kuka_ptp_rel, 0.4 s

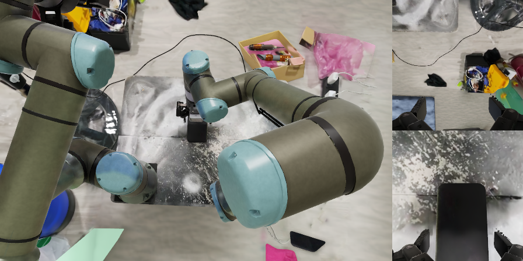R joints 111 -90 139 -129 -87 22, 229 21 22, -20 0 -98, 0 100 0, 88. L joints 72 -128 111 -104 -82 -15, 372 293 437, 51 0 -86, 0 100 0, 87. Camera -114 -3 981, 30 3 -95, 3 -100 -2

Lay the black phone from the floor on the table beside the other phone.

R: PTP_REL {A1 -0.01, A2 -2.59, A3 -1.30, A4 3.89, A5 0.00, A6 -0.01}
